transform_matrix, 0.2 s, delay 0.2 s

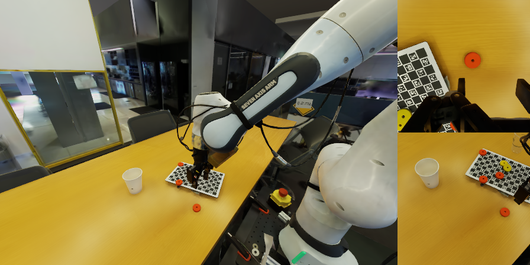R 367 134 176, -1 6 -100, -2 100 6, 63. Camera 101 452 591, 60 -68 -43, -74 -68 3
matrix: -1.000 -0.022 -0.008 0.367 -0.022 0.998 0.058 0.134 0.007 0.058 -0.998 0.176; gripper: 0.063

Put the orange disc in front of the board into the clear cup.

matrix: -1.000 -0.015 0.001 0.379 -0.015 1.000 0.011 0.133 -0.001 0.011 -1.000 0.099; gripper: 0.064
